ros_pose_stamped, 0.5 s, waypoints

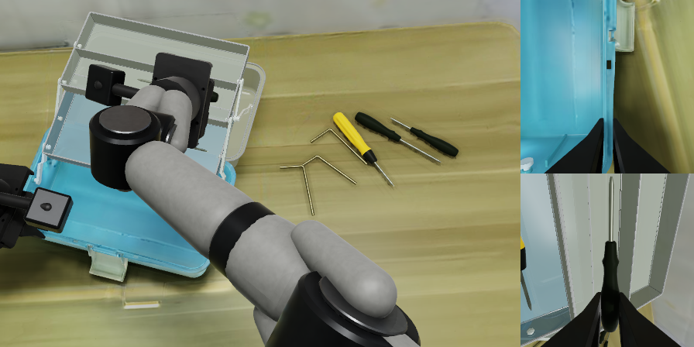R 602 78 147, 56 -17 -81, 78 -23 58, 13. L 451 291 71, -11 -32 -94, -96 29 1, 7. Camera 183 11 879, 38 -2 -92, -4 -100 0
right_pose: {position: {x: 0.6020, y: 0.0776, z: 0.1473}, orientation: {x: 0.763, y: 0.569, z: 0.181, w: 0.247}}
right_gripper: {position: 0.0134}
left_pose: {position: {x: 0.4513, y: 0.2907, z: 0.0709}, orientation: {x: 0.588, y: -0.791, z: 0.097, w: 0.139}}
left_gripper: {position: 0.0071}

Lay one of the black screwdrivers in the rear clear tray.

right_pose: {position: {x: 0.6032, y: 0.0775, z: 0.1417}, orientation: {x: 0.766, y: 0.566, z: 0.182, w: 0.244}}
right_gripper: {position: 0.0289}
left_pose: {position: {x: 0.4512, y: 0.2907, z: 0.0709}, orientation: {x: 0.588, y: -0.791, z: 0.096, w: 0.139}}
left_gripper: {position: 0.0000}
